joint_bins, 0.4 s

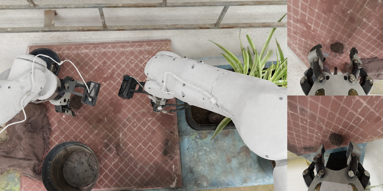R joints 15 -94 -60 -66 23 -16 42, 443 -57 60, 0 1 -100, 96 -29 0, 74. L joints 15 -48 4 -73 66 -55 -16, 448 217 62, 0 -27 -96, -97 24 -7, 82. Camera 222 1 935, 26 -1 -97, -2 -100 0

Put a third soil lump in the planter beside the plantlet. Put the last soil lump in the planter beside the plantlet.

128 128 128 128 128 128 128 159 128 128 129 128 128 128 128 173
